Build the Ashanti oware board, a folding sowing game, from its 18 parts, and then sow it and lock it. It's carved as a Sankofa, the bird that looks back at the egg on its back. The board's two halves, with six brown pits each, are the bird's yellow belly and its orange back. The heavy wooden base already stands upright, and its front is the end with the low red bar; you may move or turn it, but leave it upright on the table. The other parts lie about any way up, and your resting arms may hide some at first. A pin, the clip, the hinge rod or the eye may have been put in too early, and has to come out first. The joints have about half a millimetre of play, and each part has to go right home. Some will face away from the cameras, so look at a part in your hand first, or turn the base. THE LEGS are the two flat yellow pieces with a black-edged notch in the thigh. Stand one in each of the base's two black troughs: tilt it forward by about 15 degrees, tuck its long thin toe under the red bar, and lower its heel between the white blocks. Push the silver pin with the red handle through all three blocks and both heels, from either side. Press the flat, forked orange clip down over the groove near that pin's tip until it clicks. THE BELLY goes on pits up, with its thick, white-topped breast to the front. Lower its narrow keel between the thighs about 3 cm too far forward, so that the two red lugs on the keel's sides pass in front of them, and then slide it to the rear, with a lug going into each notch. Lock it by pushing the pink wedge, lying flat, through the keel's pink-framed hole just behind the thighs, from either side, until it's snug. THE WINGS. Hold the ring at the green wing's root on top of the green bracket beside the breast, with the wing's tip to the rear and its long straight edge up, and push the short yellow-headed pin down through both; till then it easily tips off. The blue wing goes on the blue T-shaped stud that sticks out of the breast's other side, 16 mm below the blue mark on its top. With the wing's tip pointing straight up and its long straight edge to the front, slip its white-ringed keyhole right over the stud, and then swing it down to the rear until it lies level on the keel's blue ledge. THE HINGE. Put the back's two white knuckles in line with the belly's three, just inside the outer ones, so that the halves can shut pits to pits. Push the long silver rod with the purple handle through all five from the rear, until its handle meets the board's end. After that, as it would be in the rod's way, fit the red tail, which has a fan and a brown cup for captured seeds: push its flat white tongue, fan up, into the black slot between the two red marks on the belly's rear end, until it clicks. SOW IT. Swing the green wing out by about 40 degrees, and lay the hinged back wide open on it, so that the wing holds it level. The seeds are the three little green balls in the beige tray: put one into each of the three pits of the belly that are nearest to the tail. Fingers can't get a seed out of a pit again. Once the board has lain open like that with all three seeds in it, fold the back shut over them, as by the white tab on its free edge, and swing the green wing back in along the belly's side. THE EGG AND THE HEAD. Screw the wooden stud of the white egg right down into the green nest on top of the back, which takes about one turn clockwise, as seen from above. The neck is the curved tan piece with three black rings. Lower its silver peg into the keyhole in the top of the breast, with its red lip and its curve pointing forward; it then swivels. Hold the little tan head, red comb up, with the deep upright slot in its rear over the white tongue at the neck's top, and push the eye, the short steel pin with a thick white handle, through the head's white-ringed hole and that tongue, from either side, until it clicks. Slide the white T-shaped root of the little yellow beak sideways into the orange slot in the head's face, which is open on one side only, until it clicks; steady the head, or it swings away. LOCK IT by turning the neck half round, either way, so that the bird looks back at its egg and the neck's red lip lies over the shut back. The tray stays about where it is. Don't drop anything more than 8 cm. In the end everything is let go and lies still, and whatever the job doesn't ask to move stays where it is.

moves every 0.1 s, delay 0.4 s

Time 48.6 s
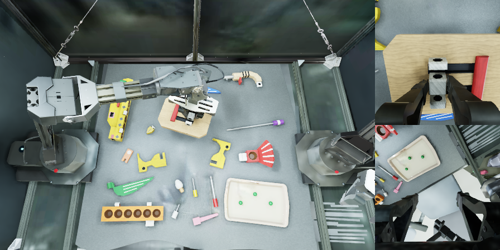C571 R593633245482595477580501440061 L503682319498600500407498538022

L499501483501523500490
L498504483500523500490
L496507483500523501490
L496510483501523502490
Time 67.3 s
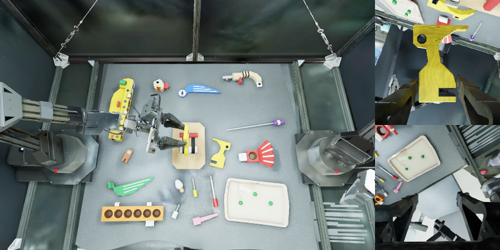C571 R593633245482595477580501440061 L499672300597522488505529595049

L496519504500498503490
L495520503499499503490
L495520502499499503490
L495517503
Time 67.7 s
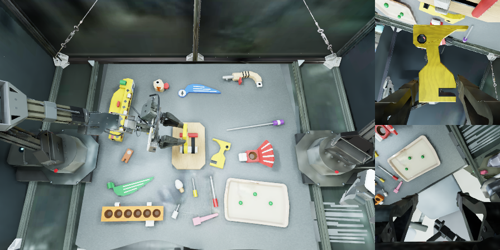C571 R593633245482595477580501440061 L499675302597523490503529596049

L496514503
L496513502
L496512502
L495512502
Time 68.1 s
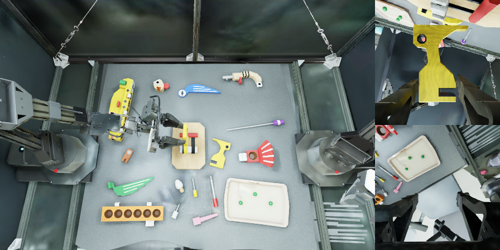C571 R593633245482595477580501440061 L499677302597523491503528596049

L495512502
L496510502
L498505503
L499503501
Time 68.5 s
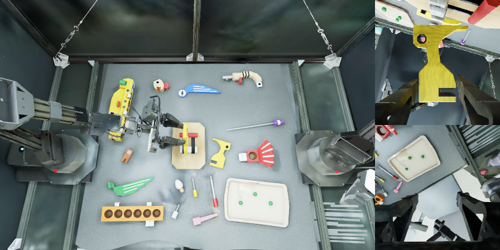C571 R593633245482595477580501440061 L499678302597523491502529596049

hold
hold
hold
hold
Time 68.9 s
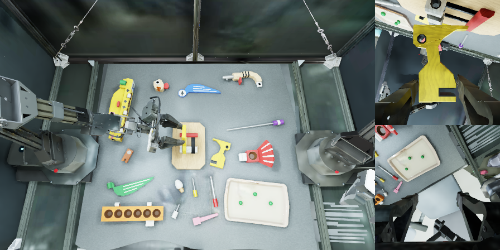C571 R593633245482595477580501440061 L498680302596525491501529596049

L500499500500499499490
hold
L501499499500499498490
L501500499500499497490
L501499498
L500499498
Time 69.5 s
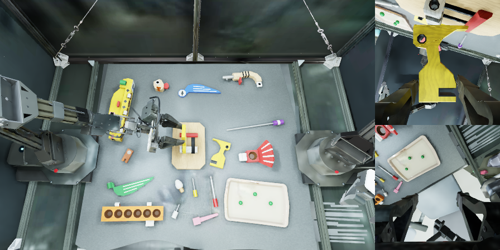C571 R593633245482595477580501440061 L498680303597524493500529596049

hold
hold
hold
hold
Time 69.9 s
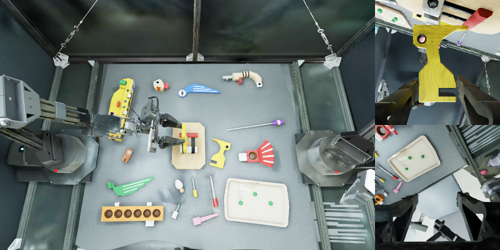C571 R593633245482595477580501440061 L498680303597522494500529596049

hold
hold
hold
hold
L500503500
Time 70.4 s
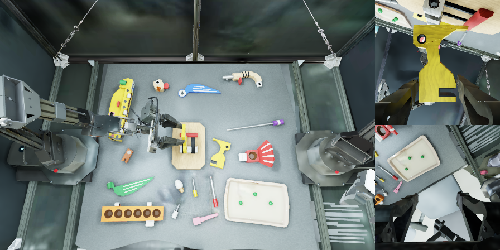C571 R593633245482595477580501440061 L498680303597522493500529596049

L499506499
L499505500499499501490
L501505500
L502505500
L502506500
L501507500
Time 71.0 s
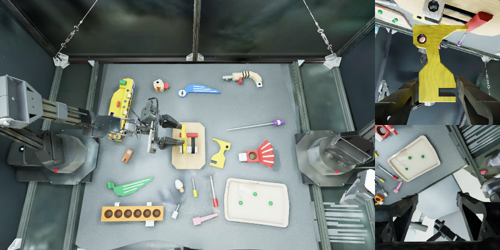C571 R593633245482595477580501440061 L498681303597522494500529596049

L501507500
L500506499
L500506500
L500506499
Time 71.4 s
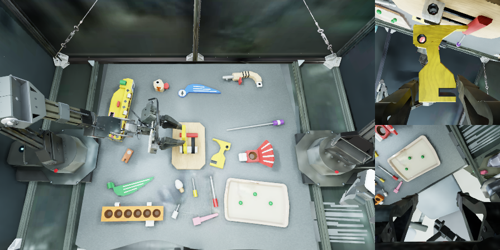C571 R593633245482595477580501440061 L498682303598521494499530595049

L500506499
L499506500
L500505499
L500505499
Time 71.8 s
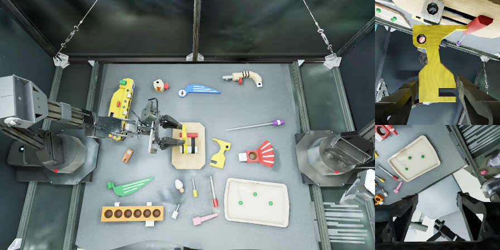C571 R593633245482595477580501440061 L498682303598520495499530595049

L500505499
L500505499
L500505500
L500505499
L500505499
L500505499
L500505499
L500505499
L500510499
L500515499
L499515501502501502490
L498515502503501503490
L497514503504501504490
L496515504504500505490
L496515506504500505490
L496515508505499505490
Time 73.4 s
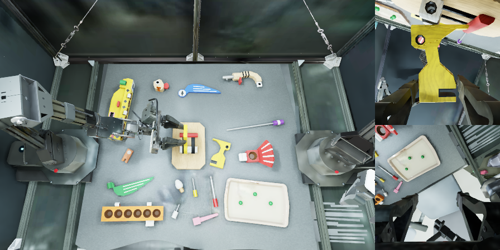C571 R593633245482595477580501440061 L499682303598517494500529596050

L496515509504499505490
L496514512504498505490
L496513514504498505490
L495513515503498505490
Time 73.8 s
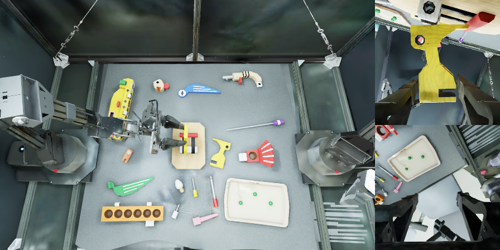C571 R593633245482595477580501440061 L499682303598517493503524597049

L495513514503497505490
L495514513504497505490
L496513511504497504490
L495514510503497505490
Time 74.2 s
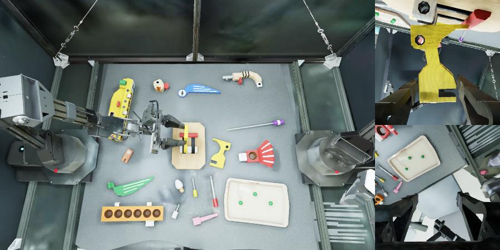C571 R593633245482595477580501440061 L500682304598518493503522598049

L496513508503498505490
L496511507504498505490
L496512506504498505490
L495514505504498505490
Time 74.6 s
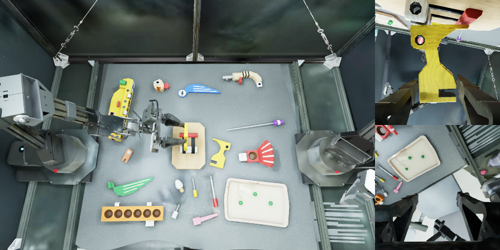C571 R593633245482595477580501440061 L500682305598518494502519598049

L495515505504498504490
L495515505504498504490
L494515504503498505490
L493515503503498505490
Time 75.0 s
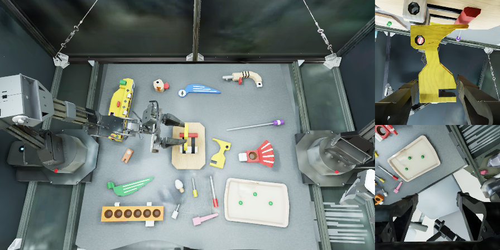C571 R593633245482595477580501440061 L500682305598518495502515599049

L494515502503498505490
L493515502503498505490
L493517500504498506490
L493518499504499506490
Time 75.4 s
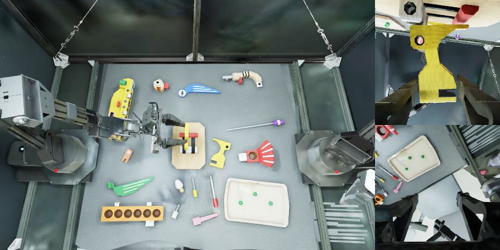C571 R593633245482595477580501440061 L500682304598517496502513599049

L493519499504499506490
L492520498504499506490
L492520497504499506490
L492522497503499507490
